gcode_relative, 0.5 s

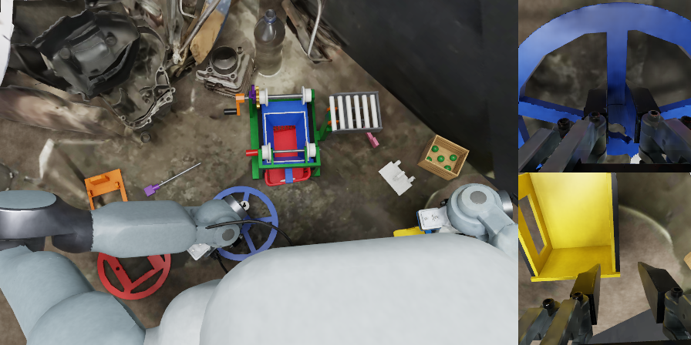R 169 -436 134, 1 -26 -97, 100 3 0, 34. L 194 121 51, 0 -1 -100, 79 61 -1, 14. Camera 104 48 1194, 22 -2 -98, -9 -100 0

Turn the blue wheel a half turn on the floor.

T1 G91 G1 X0.0 Y0.0 Z0.0 A0.0 B0.0 C0.0 S35.0
T2 G91 G1 X6.5 Y-6.2 Z0.2 A0.2 B0.1 C-20.5 S0.0
